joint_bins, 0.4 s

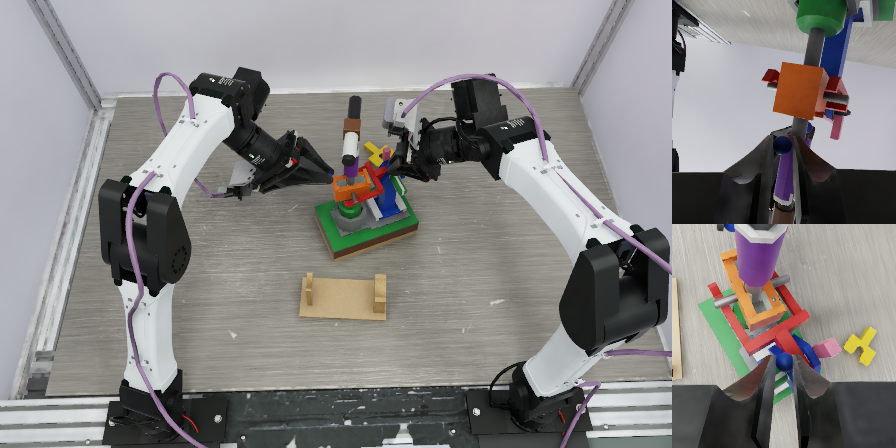R joints 17 93 81 -34 -44 -49, 371 -90 216, 27 81 -52, 96 -20 19, 13. L joints -19 120 114 -80 44 -109, 356 31 206, -19 -67 -71, 98 -10 -17, 13. Camera -182 16 959, 51 -1 -86, -3 -100 -1

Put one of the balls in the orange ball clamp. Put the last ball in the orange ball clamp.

132 129 124 135 130 132 0 128 129 129 129 129 127 0
